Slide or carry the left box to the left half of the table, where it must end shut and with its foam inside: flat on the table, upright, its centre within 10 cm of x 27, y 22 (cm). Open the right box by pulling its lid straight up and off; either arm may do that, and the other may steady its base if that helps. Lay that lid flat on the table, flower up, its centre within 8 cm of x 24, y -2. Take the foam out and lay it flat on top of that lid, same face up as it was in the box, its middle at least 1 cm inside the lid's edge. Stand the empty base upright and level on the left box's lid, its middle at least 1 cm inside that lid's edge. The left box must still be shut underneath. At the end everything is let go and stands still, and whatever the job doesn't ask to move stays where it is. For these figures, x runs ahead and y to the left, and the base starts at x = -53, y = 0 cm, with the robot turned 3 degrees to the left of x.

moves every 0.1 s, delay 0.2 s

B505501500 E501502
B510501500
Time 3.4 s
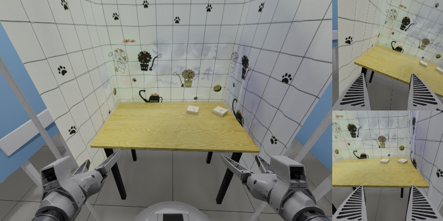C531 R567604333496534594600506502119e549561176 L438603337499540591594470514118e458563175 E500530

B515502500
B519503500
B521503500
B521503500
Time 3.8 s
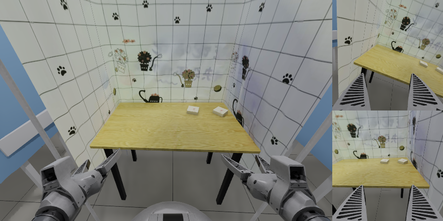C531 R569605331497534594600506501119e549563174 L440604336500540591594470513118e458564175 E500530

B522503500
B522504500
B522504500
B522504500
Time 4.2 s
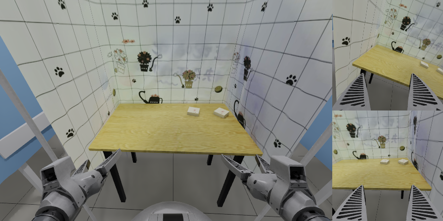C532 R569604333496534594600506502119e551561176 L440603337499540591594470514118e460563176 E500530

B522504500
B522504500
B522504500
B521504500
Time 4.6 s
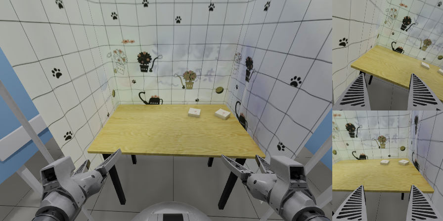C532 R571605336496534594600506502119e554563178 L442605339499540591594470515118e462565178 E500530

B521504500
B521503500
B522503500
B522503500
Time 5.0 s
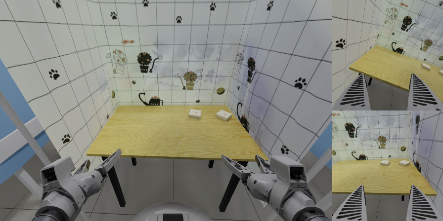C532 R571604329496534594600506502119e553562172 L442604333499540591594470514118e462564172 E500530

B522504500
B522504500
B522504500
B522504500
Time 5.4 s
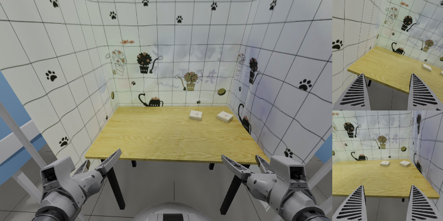C532 R566604332495534594600506503119e550562174 L437604335498540591594470515118e458564174 E500530

B522504500
B522504500
B522504501
B521504501
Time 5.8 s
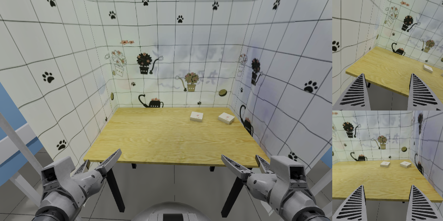C531 R566602333497534594600506501119e547560176 L437602338500540591594470514118e455562176 E500530

B521503500
B521503500
B522503500
B522504500
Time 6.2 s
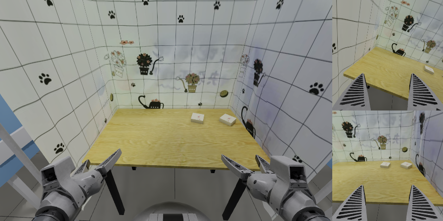C532 R564609333496534594600506502119e546567175 L435609336499540591594470514118e455569175 E500530

B522504500
B522504500
B522504500
B522504500
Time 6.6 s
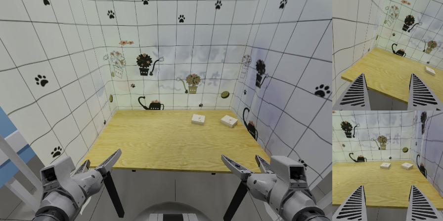C531 R568606333496534594600506502119e550563176 L439605337499540591594470514118e459565176 E500530

B522504500
B522504500
B521503500
B521503500
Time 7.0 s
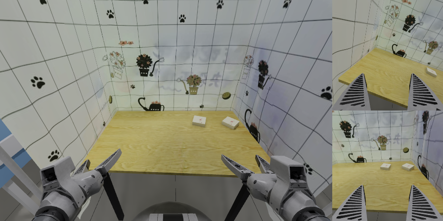C532 R569601336495534594600506503119e553559179 L440601338498540591594470516118e462561178 E500530

B521503500
B522504500
B522504500
B522504500
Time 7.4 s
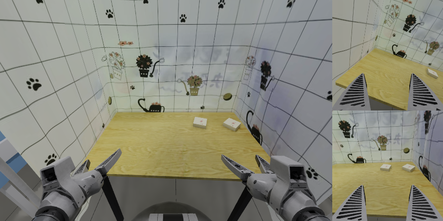C531 R569605332497534594600506501119e549562175 L439604337500540591594470514118e458564175 E500530

B522504500
B522504500
B522504500
B522504500
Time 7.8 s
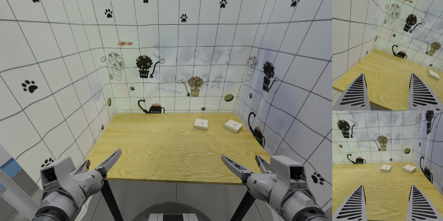C530 R565602331496534594600506502119e547560174 L436602335499540591594470514118e456562174 E500530

B522503500
B522503500
B521503500
B516503500
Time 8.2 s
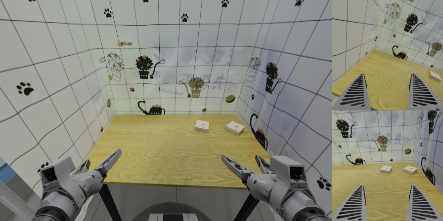C532 R572608333495534594600506503119e555565176 L443607336498540591594470515118e464567175 E500530

B511503500
B507502500
hold
hold
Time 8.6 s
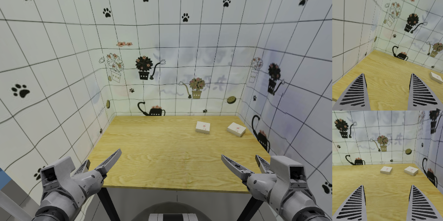C531 R568604332496534594600506501119e550562175 L439603337500540591594470514118e458563175 E500530

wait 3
R502503514500499493500
R504506529500498487500
R501504528501498489500
R502503529501498489500
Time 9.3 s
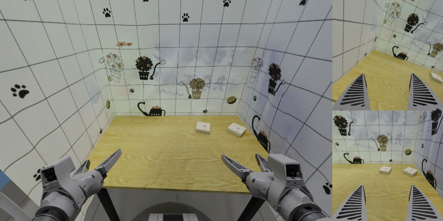C532 R568607334496535594600500505119e555568175 L438606331497540591594470516118e461566171 E500530

R503506533501497486500
R502504528501497489500
R502504529501498488500
R503506533500498485500
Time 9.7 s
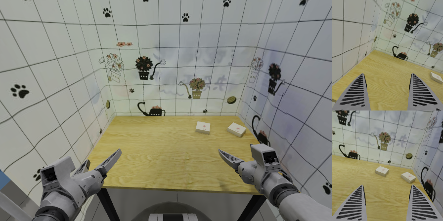C532 R570609345499534594598483507119e563583186 L438606331497540591594470516118e461566171 E500530

R502504528501498488500
R503503529501498488500
R504507533500497486500
R504504528500498489500
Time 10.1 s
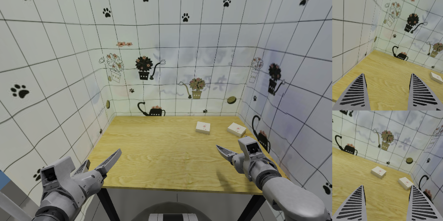C532 R571612356503533594594466510119e571593198 L438606331497540591594470516118e461566171 E500530

R503504529501498488500
R503506533501497485500
R504505528501498488500
R505503529501498488500
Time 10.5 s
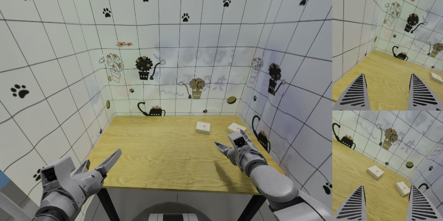C532 R573614368505532595586450512119e578599211 L438606331497540591594470516118e461566171 E500530

R505506533500498485500
R505504527500499488500
R505503528500498488500
R505506533500498485500
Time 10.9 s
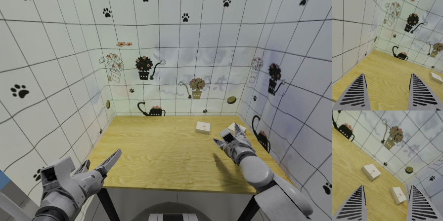C532 R574616379509530595575435514119e584602223 L438606332497540591594470516118e461566171 E500530

R505505528501498488500
R506503529501498488500
R504505533501498485500
R505503528501498488500
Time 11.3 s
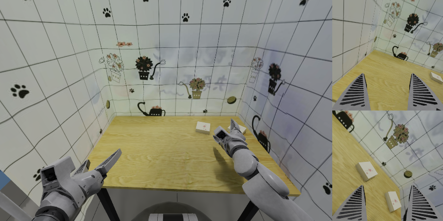C532 R576619390511528595563424515119e588603235 L438606332497540591594470516118e461566171 E500530

R506502529501498488500
R504504534500498485500
R504502529500498488500
R507500528501498488500
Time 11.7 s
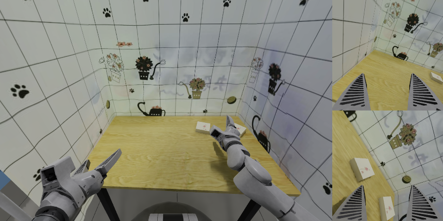C532 R577621402513525596547413516119e591603246 L438606332497540591594470516118e461566171 E500530

R504505528501498487500
R504504528501498488500
R502499518501499494500
R501500514500499495500
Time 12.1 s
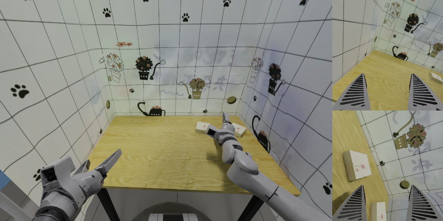C532 R579623411515523596533407517119e591602255 L438606332497540591594470516118e461566171 E500530

R500502513500499494500
R500503513500499494500
R499502511500499495500
R499501510500499496500
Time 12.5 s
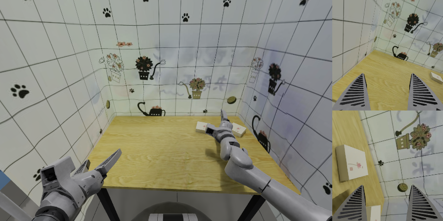C532 R581623418516520597523404516119e591601261 L438606332497540591594470516118e461566171 E500530

R499501508500499497500
R498502507500499497500
R498503506500499497500
R498503506500499497500
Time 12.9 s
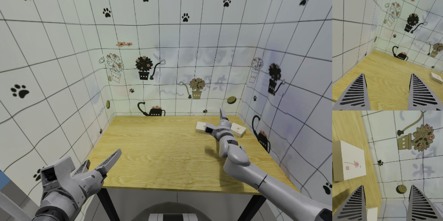C532 R581623422517519597518403516119e590600264 L438606332497540591594470516118e461566171 E500530

R498502506
R498501504
R497501501
R497501500
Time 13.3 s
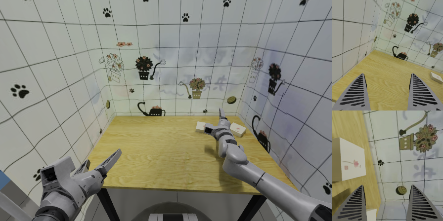C532 R581624424517519597515403516119e589600266 L438606332497540591594470516118e461566171 E500530

R497502500
R497502500
R497502500
hold
hold
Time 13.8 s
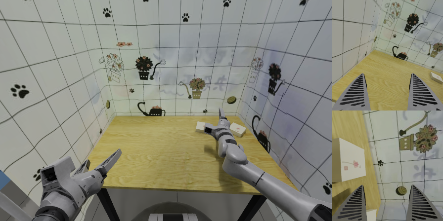C532 R581624424516519597515403516119e589600267 L438606332497540591594470516118e461566171 E500530

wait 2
R502508512500499499500
R503517524
R503516521
R493510517
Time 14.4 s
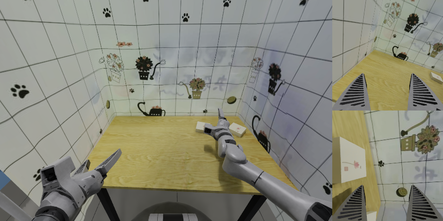C532 R581627427516518597514402516119e588600268 L438606332497540591594470516118e461566171 E500530

R485509516
R473505515500497501500
R466501513500494501500
R477499508500495500500
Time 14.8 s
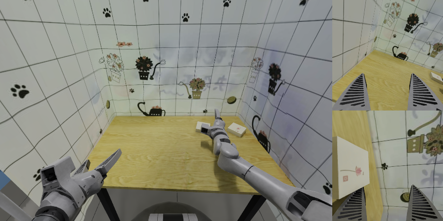C532 R577631434515519597513402517119e582599275 L438606332497540591594470516118e461566171 E500530

R477498506500496500500
R470500506500495500500
R474500505500495501500
R475500505500495500500
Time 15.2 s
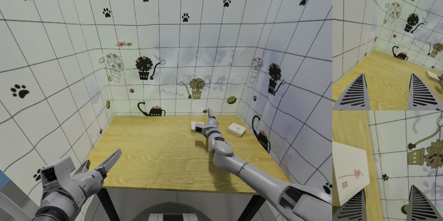C532 R567631437508518598512402517119e579599277 L438606332497540591594470516118e461566171 E500530

R469500506500495500500
R475500504500496500500
R475499504500496501500
R469500504500495500500
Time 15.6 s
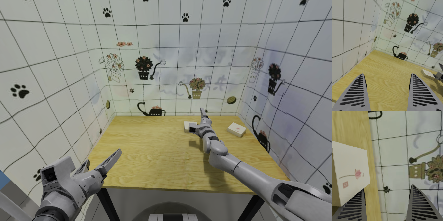C532 R556631439501518598511402518119e576599279 L438606332497540591594470516118e461566171 E500530

R474499503500496500500
R475499503500495500500
R469500502500494500500
R475500501500496500500
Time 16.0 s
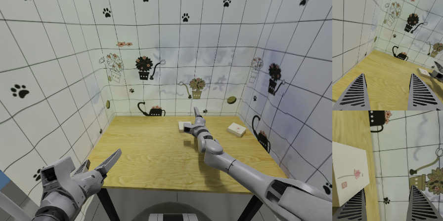C532 R545631440495518598510402519119e573598281 L438606332497540591594470516118e461566171 E500530

R474500501500496501500
R468500501499495500500
R474500501500496500500
R475499500500496500500
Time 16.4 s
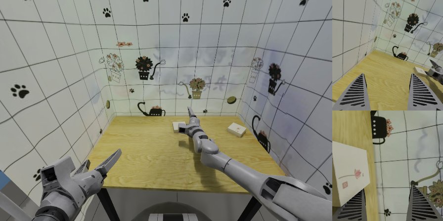C532 R534632440488518598509402519119e570598282 L438606332497540591594470516118e461566171 E500530

R468500499500494500500
R474500499500495501500
R475500499500496500500
R469500497499495500500
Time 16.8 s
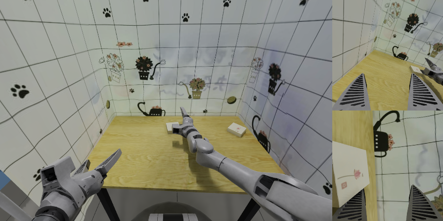C532 R523631440481518597507402520119e567597284 L438606332497540591594470516118e461566171 E500530

R474499498499495500500
R475499497500495500500
R469501496500495500500
R474500496500496501500
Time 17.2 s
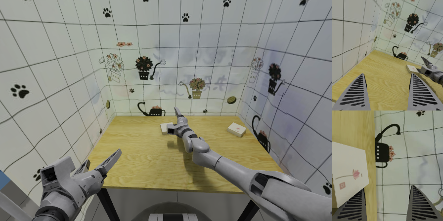C532 R513631439475519595506402521119e565596285 L438606332497540591594470516118e461566171 E500530

R476499497500496501500
R475500496500496500500
R475499495500496500500
R486499497
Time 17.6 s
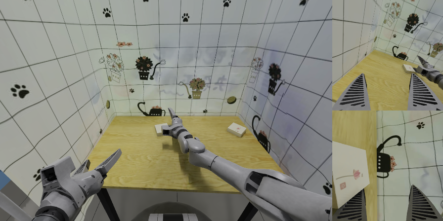C532 R503632438469519593505402521119e562596286 L438606332497540591594470516118e461566171 E500530

R489500498500498500500
R488500497500497500500
R487499497
R490500498
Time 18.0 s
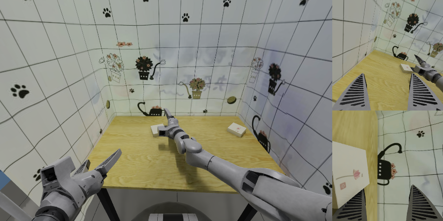C532 R496632436466518592504402521119e560595286 L438606332497540591594470516118e461566171 E500530

R492500498500499500500
R495500499
R495500499500499500500
R494500499
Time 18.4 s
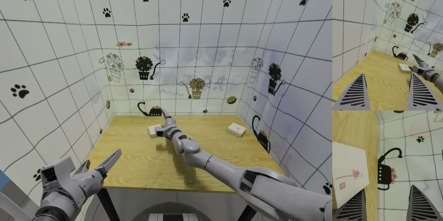C532 R493631435464518591504402521119e558595286 L438606332497540591594470516118e461566171 E500530

R494500499500498500500
R495500499
hold
hold
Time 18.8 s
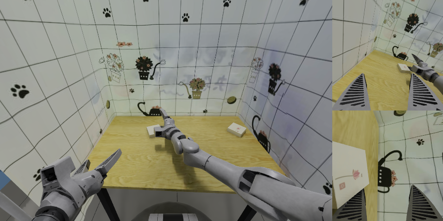C532 R490631435462518591504402521119e558595286 L438606332497540591594470516118e461566171 E500530

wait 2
R515496500500501501500
R529491500500502502500
R539490501499503502500
R528495500
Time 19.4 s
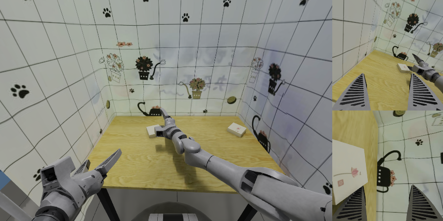C532 R493630435462517591504402521119e560596286 L438606332497540591594470516118e461566171 E500530

R529499497499507507500
R536501494500512513500
R525505494499509509500
R522506493499509509500
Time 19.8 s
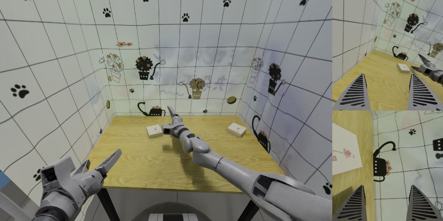C532 R505627435467515593512403520119e566598283 L438606332497540591594470516118e461566171 E500530

R531501494500512513500
R537504491499514515500
R536505490499514515500
R536505490499514515500
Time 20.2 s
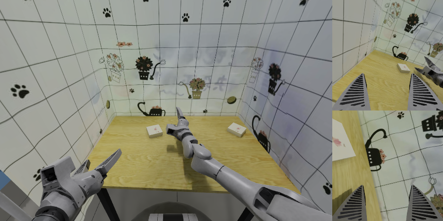C532 R515628432479511597530406517119e564601276 L438606332497540591594470516118e461566171 E500530

R536506490499514515500
R536505490499514515500
R536504490499514516500
R536504490499514516500
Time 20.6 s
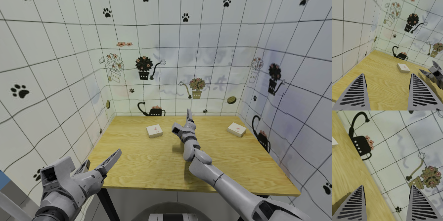C532 R529629429496509600551415510119e559603270 L438606332497540591594470516118e461566171 E500530

R536505490499514515500
R536505490499514515500
R536504490499514515500
R536504490499514515500
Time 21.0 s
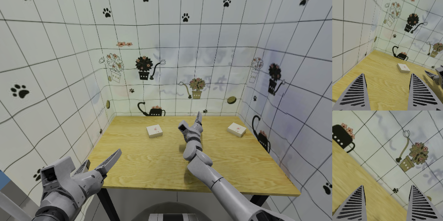C532 R542629426513510599569427499119e553603266 L438606332497540591594470516118e461566171 E500530

R536504490499515516500
R536504490500515516500
R535504490500514515500
R535504490499514515500
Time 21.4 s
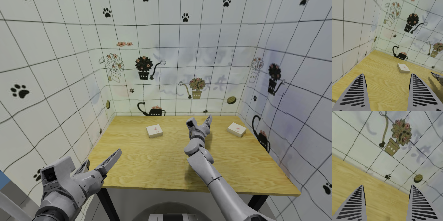C532 R556630423530515594581443484119e547602265 L438606332497540591594470516118e461566171 E500530

R535505490499514515500
R535505491500514516500
R535505492500514516500e496495511
R535505492500514515500e499495513
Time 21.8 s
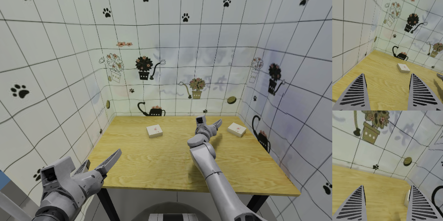C532 R569631420544524587586460468119e541600267 L438606332497540591594470516118e461566171 E500530

R539504492500514514500
R537506492500514515500
R534508493500514515500
R519504496500508509500e505497510
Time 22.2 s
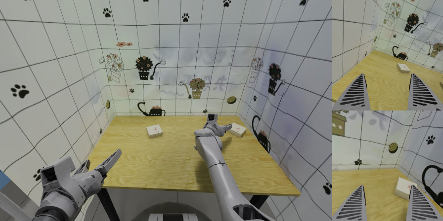C532 R583634417554535577584478451119e539597272 L438606332497540591594470516118e461566171 E500530

R515505497500506508500e508499509
R524505495500508508500
R526504494500509508500
R511503497500505505500
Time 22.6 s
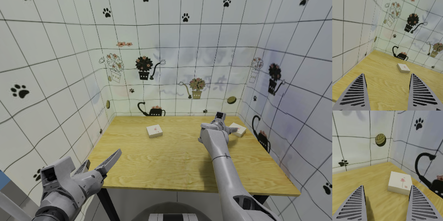C532 R591636416558543570580490440119e539595277 L438606332497540591594470516118e461566171 E500530

R509504497500504505500
R511506497500504506500e506499507
R512505497500504505500e507499507
R513502497499504503500
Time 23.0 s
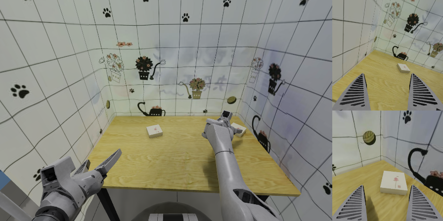C532 R597636415559547565575497434119e538593280 L438606332497540591594470516118e461566171 E500530

R510503497499504503500
R506503498500503503500
R506504498500502503500
R507504497500502503500
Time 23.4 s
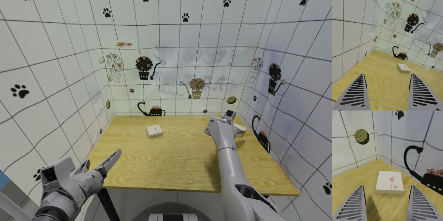C532 R600637415560550562572500431119e539592283 L438606332497540591594470516118e461566171 E500530

R507504497500503503500
R505503498500502503500
R502502499
R502502499
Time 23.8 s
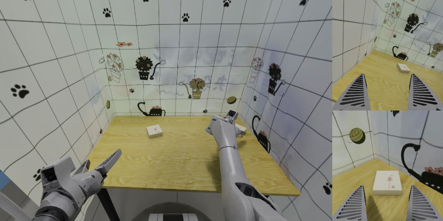C532 R602637414560552561570502429119e539591284 L438606332497540591594470516118e461566171 E500530

R502501499
R501502499
R501501499
hold
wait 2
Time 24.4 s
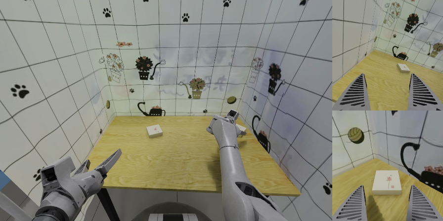C532 R603638414560552560570503428119e540591284 L438606332497540591594470516118e461566171 E500530

hold
R506513507499500500495
R512524513499500500495
R511517510500500500495
R507508506501500499495
R506507505500500499495
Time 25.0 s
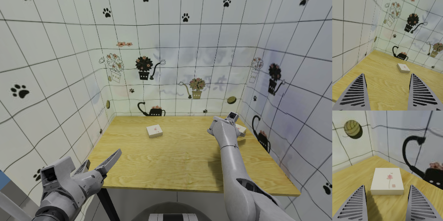C532 R605643417560553560570502428114e542590287 L438606332497540591594470516118e461566171 E500530

R505505503500500500495
R503500502500501500495
R501499501500501500495
R501499500500500499495
